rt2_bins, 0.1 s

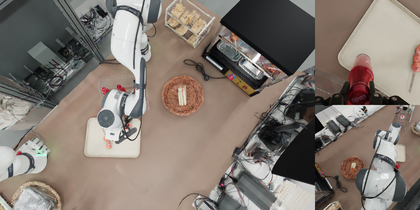R 314 -470 217, 0 3 -100, -25 -97 -3, 28. Camera 525 -410 1214, -14 16 -98, 75 67 0

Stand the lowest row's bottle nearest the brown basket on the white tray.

0 128 128 124 128 129 128 254
